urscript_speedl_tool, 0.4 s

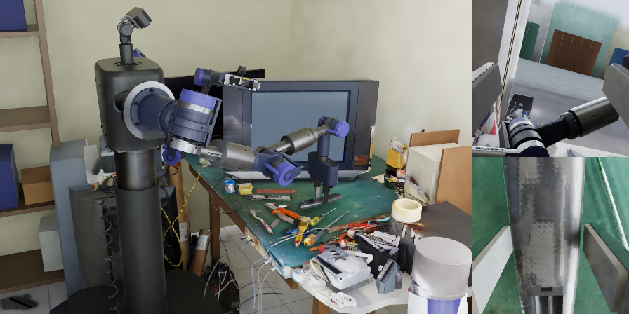R 337 828 1798, 3 100 5, 43 3 -90, 46. L 44 351 1702, 37 -14 -92, -91 -26 -33, 64. Camera 876, 0 34 94, 100 0 0

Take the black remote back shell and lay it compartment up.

speedl(in_tool([-0.002, 0.005, 0.027, 0.00, 0.00, 0.00]), a=5) # right
rq_move(139) # right
speedl(in_tool([0.000, 0.000, 0.000, 0.00, 0.00, 0.00]), a=5) # left
rq_move(74) # left
